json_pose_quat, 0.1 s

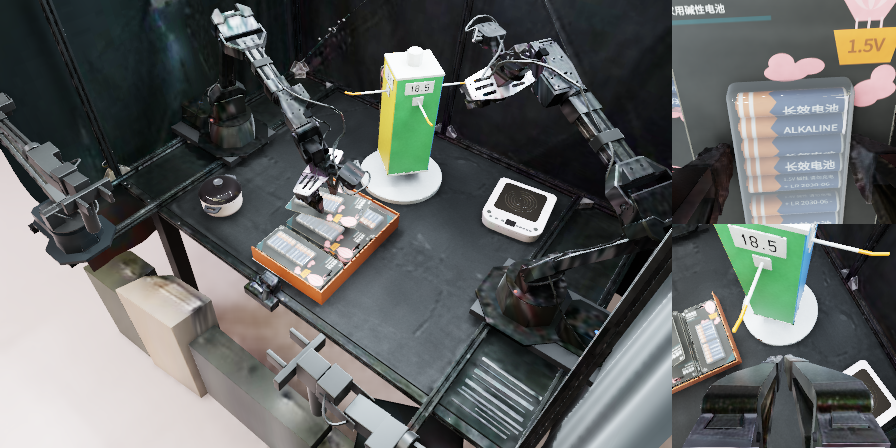R 131 -191 355, 23 55 -80, 92 -39 -1, 0. L -106 13 125, 15 -15 -98, -98 -15 -12, 50. Camera -758 -557 963, 53 44 -73, 64 -77 0
{"right": {"position": [0.131, -0.191, 0.355], "rotation": [0.174, -0.794, -0.522, -0.260], "gripper": 0.000}, "left": {"position": [-0.106, 0.013, 0.125], "rotation": [0.009, 0.750, -0.653, 0.105], "gripper": 0.050}}

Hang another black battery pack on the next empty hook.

{"right": {"position": [0.132, -0.191, 0.355]}, "left": {"position": [-0.095, 0.030, 0.149], "rotation": [0.042, 0.760, -0.616, 0.200], "gripper": 0.037}}
